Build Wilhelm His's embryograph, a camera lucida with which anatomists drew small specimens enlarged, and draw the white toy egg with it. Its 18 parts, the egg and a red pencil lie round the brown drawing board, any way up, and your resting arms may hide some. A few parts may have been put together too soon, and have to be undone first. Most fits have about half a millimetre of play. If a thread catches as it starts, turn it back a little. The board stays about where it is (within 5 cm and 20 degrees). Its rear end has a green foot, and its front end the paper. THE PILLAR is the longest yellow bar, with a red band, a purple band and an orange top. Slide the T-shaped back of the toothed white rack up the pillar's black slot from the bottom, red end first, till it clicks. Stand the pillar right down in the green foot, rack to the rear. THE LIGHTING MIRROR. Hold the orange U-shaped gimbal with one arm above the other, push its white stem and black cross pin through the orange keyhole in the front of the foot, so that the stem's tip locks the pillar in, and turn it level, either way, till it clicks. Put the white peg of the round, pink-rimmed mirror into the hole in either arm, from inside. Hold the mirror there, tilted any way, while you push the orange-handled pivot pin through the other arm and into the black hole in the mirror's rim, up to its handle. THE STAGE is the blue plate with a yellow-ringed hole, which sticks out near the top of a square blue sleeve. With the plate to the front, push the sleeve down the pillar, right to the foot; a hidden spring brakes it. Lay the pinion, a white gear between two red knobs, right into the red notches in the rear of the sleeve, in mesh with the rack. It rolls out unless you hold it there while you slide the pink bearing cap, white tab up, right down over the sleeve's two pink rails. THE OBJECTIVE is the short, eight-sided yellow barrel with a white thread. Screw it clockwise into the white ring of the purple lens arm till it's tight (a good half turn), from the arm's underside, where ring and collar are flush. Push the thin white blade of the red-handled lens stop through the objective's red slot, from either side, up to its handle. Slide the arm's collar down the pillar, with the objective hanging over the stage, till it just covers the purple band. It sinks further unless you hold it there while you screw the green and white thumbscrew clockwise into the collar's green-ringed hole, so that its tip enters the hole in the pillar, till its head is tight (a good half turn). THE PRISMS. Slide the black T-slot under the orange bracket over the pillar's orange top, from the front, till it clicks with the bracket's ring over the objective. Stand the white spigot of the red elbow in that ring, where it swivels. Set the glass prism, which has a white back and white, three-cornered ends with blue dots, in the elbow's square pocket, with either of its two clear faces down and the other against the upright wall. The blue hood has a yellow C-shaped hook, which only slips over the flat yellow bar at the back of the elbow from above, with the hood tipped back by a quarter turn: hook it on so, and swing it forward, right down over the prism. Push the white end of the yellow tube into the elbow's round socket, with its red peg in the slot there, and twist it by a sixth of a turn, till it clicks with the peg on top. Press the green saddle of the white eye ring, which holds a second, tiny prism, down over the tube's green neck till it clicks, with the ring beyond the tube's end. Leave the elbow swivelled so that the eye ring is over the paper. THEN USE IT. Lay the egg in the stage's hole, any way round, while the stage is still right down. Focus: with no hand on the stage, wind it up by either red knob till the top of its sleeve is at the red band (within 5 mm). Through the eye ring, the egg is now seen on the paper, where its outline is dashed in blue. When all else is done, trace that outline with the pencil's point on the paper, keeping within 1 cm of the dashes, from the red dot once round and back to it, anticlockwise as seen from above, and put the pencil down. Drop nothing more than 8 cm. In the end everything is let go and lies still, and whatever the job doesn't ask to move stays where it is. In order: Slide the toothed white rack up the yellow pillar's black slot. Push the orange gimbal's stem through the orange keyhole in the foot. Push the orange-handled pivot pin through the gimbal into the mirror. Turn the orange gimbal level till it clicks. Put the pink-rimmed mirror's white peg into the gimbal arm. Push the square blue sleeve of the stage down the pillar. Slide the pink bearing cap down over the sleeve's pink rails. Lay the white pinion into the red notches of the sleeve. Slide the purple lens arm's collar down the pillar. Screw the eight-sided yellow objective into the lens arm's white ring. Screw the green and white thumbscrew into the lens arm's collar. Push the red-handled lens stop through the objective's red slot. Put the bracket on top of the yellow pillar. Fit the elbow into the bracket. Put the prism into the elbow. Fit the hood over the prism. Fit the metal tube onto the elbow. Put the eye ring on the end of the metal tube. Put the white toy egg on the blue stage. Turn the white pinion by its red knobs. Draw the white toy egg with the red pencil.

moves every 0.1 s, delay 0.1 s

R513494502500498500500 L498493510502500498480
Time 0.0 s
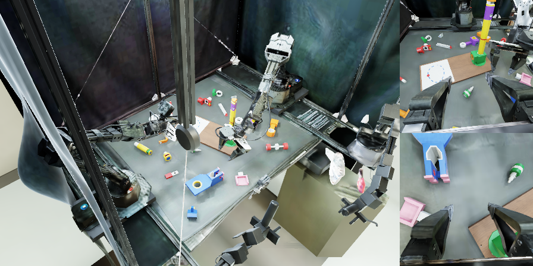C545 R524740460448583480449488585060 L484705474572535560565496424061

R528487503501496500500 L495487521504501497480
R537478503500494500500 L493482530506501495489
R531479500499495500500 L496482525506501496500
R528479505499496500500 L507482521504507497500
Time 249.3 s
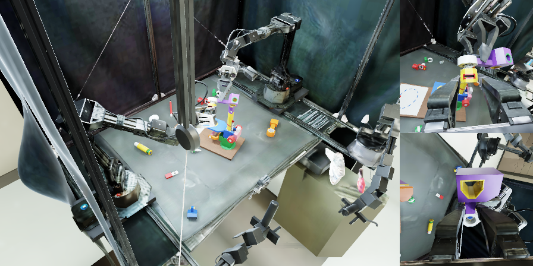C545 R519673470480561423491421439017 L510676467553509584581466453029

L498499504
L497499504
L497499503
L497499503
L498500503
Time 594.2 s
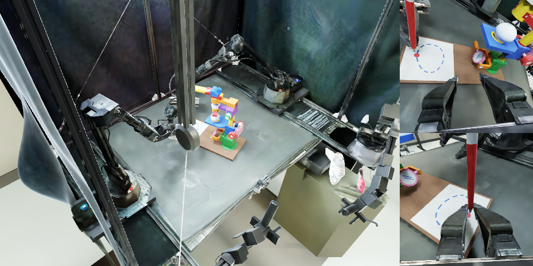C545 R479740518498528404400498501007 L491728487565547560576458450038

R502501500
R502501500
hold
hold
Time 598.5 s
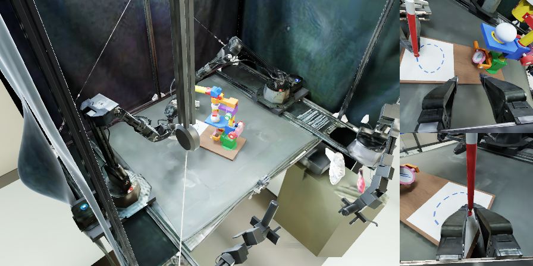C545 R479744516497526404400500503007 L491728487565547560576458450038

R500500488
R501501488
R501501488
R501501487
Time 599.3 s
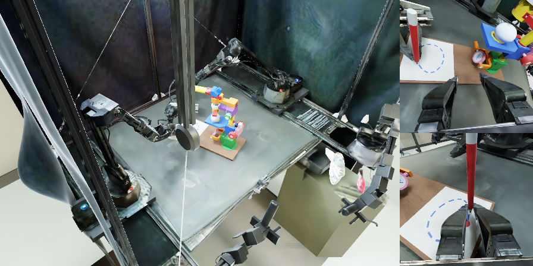C545 R478744511497526404400500503007 L491728487565547560576458450038

R503500493
R503500494
R503500495
R503501495
R502500496
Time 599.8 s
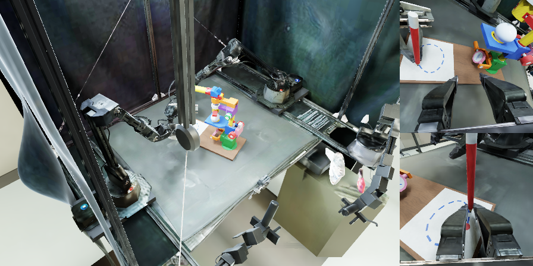C545 R478744510497526404400500503007 L491728487565547560576458450038

R502501498
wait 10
R501500494
R503500488
R505500484
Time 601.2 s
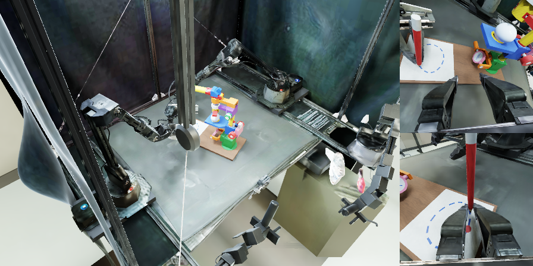C545 R478744508498526404400501503007 L491728487565547560576458450038

R507499483
R509500485
R511499487
R513499490
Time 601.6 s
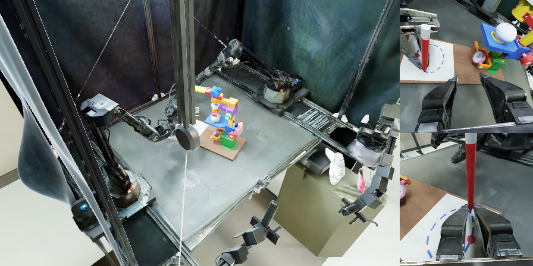C545 R480744504497526404400502503007 L491728487565547560576458450038

R515499493
R515499498
R515499502
R514499505500501501494
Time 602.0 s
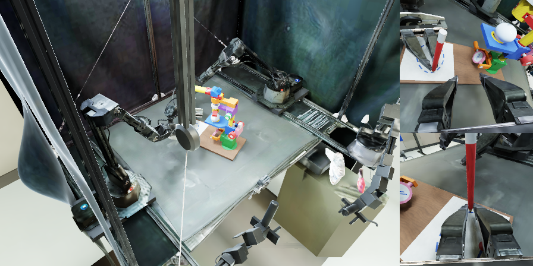C545 R484744502498526403400501503007 L491728487565547560576458450038

R514499508
R508499508
R505499510
R505499511
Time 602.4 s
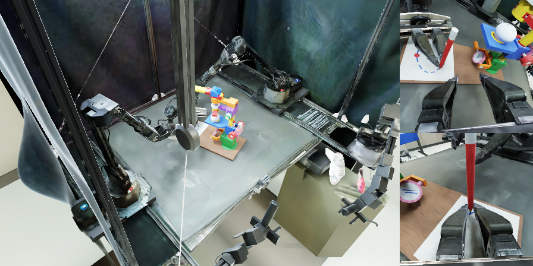C545 R489744502498526403400501502007 L491728487565547560576458450038

R506499512
R503499511
R502499512
R503499513
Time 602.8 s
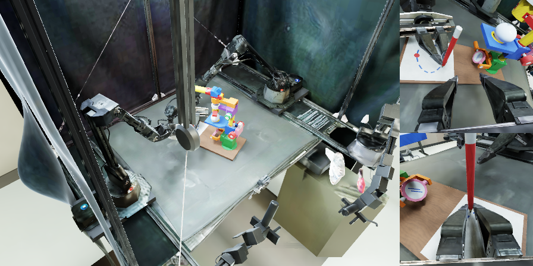C545 R491744503498526403400501502007 L491728487565547560576458450038

R504499514
R503500513
R500500512
R498499510
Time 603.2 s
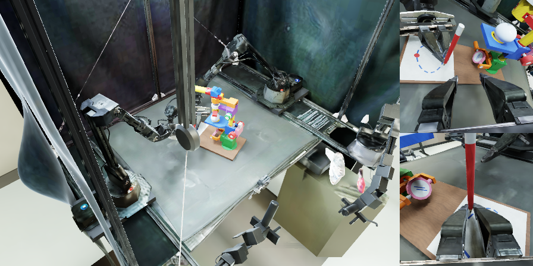C545 R493744504498526403400501502007 L491728487565547560576458450038

R498500509
R498500510
R497499509
R497499509
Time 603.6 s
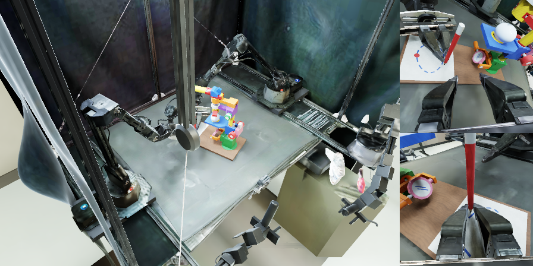C545 R493744504498526403400501502007 L491728487565547560576458450038

R496499508
R497499506
R497499504
R497499502
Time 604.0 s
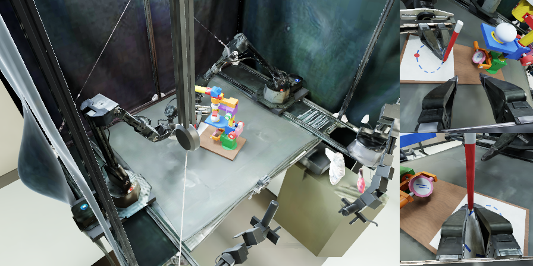C545 R493744505498526403400501502007 L491728487565547560576458450038

R497499502
R498499501
hold
hold
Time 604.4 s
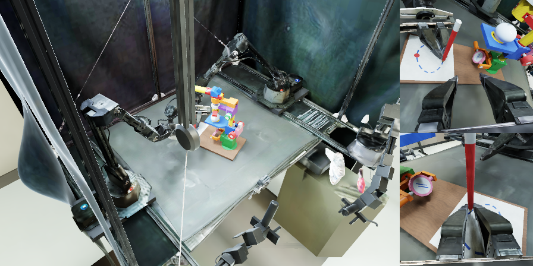C545 R493744506497526403400501503007 L491728487565547560576458450038

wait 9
R503500504
R506500508
R508499512
R509499512
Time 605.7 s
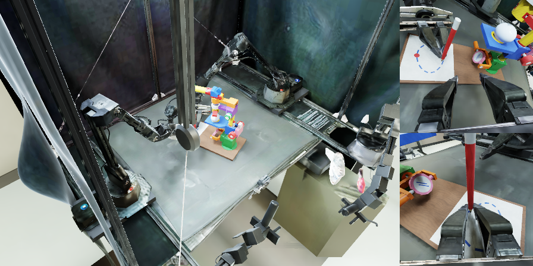C545 R493744508496526404400500504007 L491728487565547560576458450038

R510500512
R509499512
R508500512
R507499512
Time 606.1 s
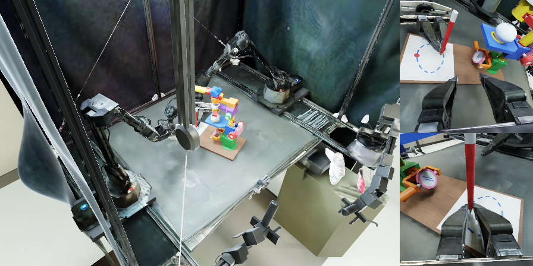C545 R495744512496527404400500505007 L491728487565547560576458450038

R506499511
R505499512
R503500512
R502500512
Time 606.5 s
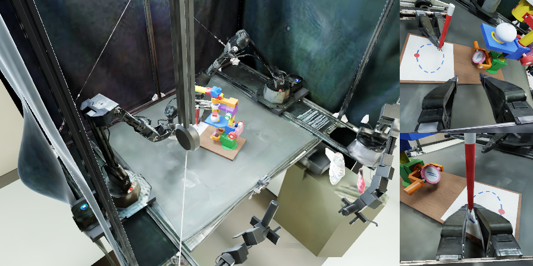C545 R496744517496527404400500504007 L491728487565547560576458450038

R502500508
R500500507
R499500506
R498500507
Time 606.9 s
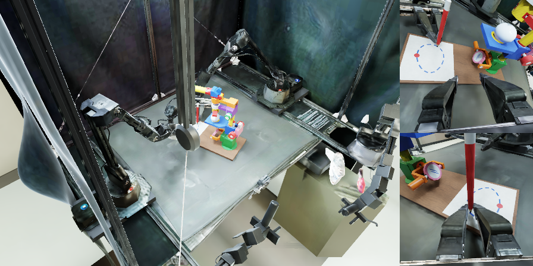C545 R496744520496527404400501504007 L491728487565547560576458450038

R495500506
R494501505
R494501504
R496501501
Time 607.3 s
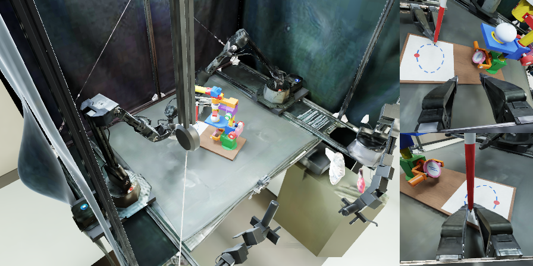C545 R495744522496527404400500504007 L491728487565547560576458450038

R497501500
hold
hold
hold
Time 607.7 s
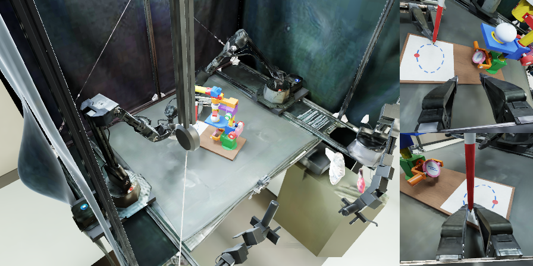C545 R495744523497527404400500503007 L491728487565547560576458450038

hold
hold
hold
hold
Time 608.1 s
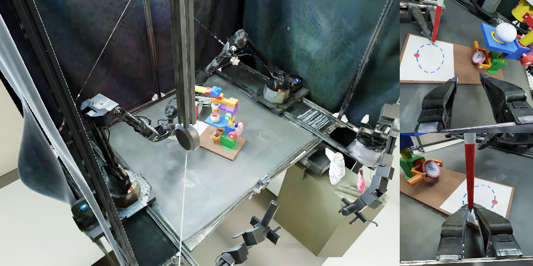C545 R494744523497526403400501503007 L491728487565547560576458450038

hold
R496501502
R492500504
R489500504
R488500504
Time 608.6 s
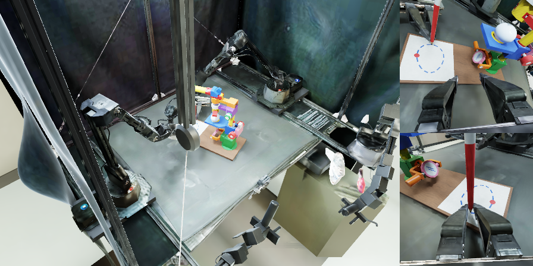C545 R493744523498526403400501503007 L491728487565547560576458450038

R487500501
R487500499501499500494
R487500496
R488500493
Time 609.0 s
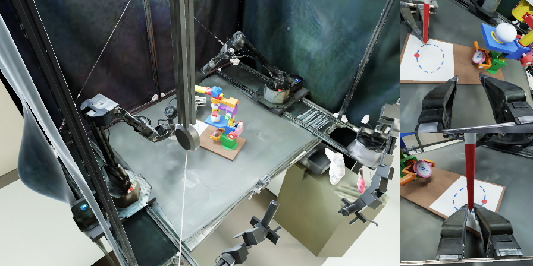C545 R488744524497526404400501503007 L491728487565547560576458450038

R489500490
R491500488
R492500486
R493500484
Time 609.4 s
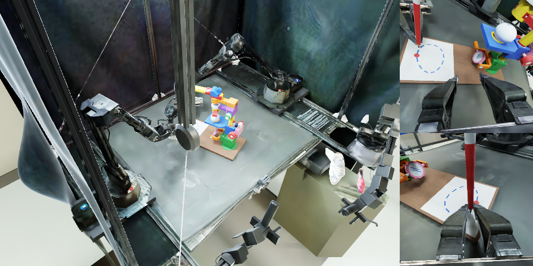C545 R484744523497527404400501503007 L491728487565547560576458450038

R493500482
R494501482
R497500482
R499500484
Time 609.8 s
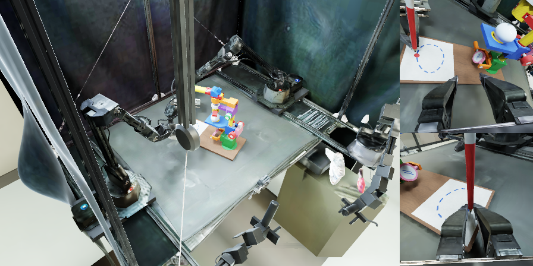C545 R480744520497527404400501504007 L491728487565547560576458450038

R501498487
R502496489
R503491491
R503486491
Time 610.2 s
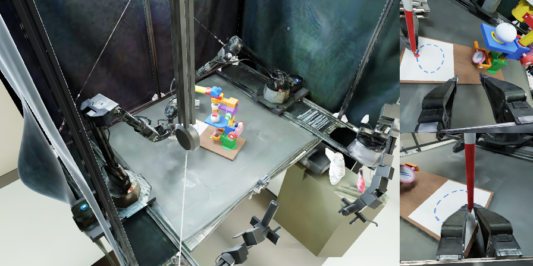C545 R479744519496527404400502504007 L491728487565547560576458450038

R503481491
R503475491
R502475492
R503481493
